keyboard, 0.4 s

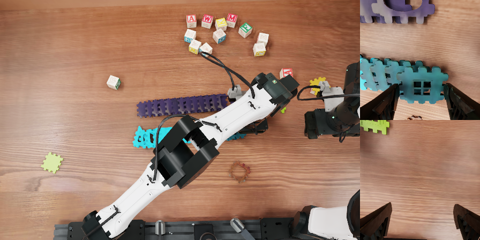R 356 794 225, 0 100 0, 100 0 4, 80. L 143 860 252, -17 98 -2, 98 18 8, 52. Camera 887, -3 95 31, 100 3 0

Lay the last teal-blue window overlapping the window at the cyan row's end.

L> f2 s1 x4
